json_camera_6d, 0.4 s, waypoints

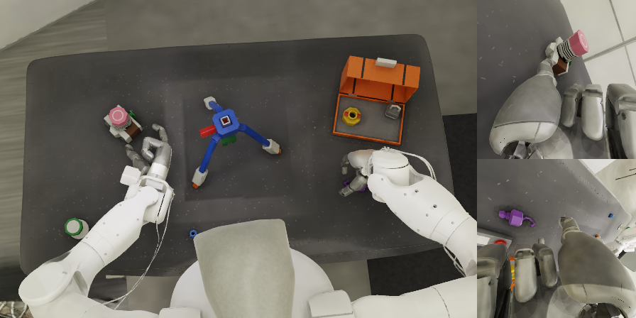R 283 62 1483, -19 57 80, -22 77 -60, 55, tips -54 -65 199, -51 -129 198, -23 -77 97, -4 -81 91, 15 -88 82. L -269 -61 1542, -63 -69 36, 77 -62 15, 76, tips -55 55 200, -54 146 199, -21 75 100, -1 76 94, 18 83 84. Camera 1538, 0 -24 -97
{"right": {"position": [0.283, 0.062, 1.483], "rotation": [0.958, 0.286, 0.018, -0.218, 0.767, -0.603], "gripper": 0.055, "thumb": [-0.054, -0.065, 0.199], "index": [-0.051, -0.129, 0.198], "middle": [-0.023, -0.077, 0.097], "ring": [-0.004, -0.081, 0.091], "little": [0.015, -0.088, 0.082]}, "left": {"position": [-0.269, -0.061, 1.542], "rotation": [-0.124, -0.368, -0.921, 0.768, -0.624, 0.146], "gripper": 0.076, "thumb": [-0.055, 0.055, 0.200], "index": [-0.054, 0.146, 0.199], "middle": [-0.021, 0.075, 0.100], "ring": [-0.001, 0.076, 0.094], "little": [0.018, 0.083, 0.084]}}

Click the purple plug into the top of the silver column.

{"right": {"position": [0.299, 0.062, 1.493], "rotation": [0.984, 0.161, -0.069, -0.175, 0.861, -0.478], "gripper": 0.057, "thumb": [-0.054, -0.065, 0.199], "index": [-0.050, -0.129, 0.198], "middle": [-0.023, -0.077, 0.097], "ring": [-0.004, -0.081, 0.091], "little": [0.015, -0.088, 0.082]}, "left": {"position": [-0.276, -0.058, 1.559], "rotation": [-0.247, -0.430, -0.868, 0.678, -0.717, 0.162], "gripper": 0.079, "thumb": [-0.055, 0.056, 0.200], "index": [-0.054, 0.145, 0.199], "middle": [-0.021, 0.075, 0.100], "ring": [-0.001, 0.076, 0.094], "little": [0.018, 0.083, 0.084]}}
